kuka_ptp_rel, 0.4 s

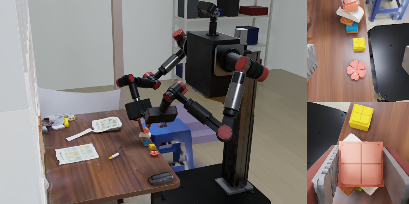R joints 143 -94 -119 -60 51 99 -69, 375 -23 92, -13 48 -87, 97 26 0, 31. L joints -117 -70 129 -114 -65 86 38, 369 140 183, -7 -68 -73, -100 10 0, 69. Camera 946 1676 904, -32 -88 -34, -94 34 0

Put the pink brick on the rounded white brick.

R: PTP_REL {A1 -0.09, A2 0.00, A3 -0.17, A4 0.17, A5 -0.06, A6 -0.19, A7 -0.14}
R: GRIP(43.6)
L: GRIP(68.7)
